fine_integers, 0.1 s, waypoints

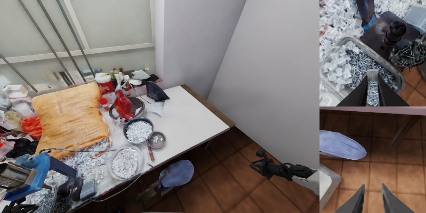R 400 -533 110, 47 27 -84, 50 -86 1, 30. L 175 715 96, 49 -21 -84, -39 -92 0, 17. Base. Camera 159 58 833, 74 2 -67, 2 -100 -1
39977,-53268,11030,-27819,-7555,-8272,2956,17476,71480,9616,28510,-5819,8292,1673,0,0,0

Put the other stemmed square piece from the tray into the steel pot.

40080,-53317,11132,-27767,-7629,-8122,3007,14466,69560,9537,28527,-5912,8120,0,0,0,1
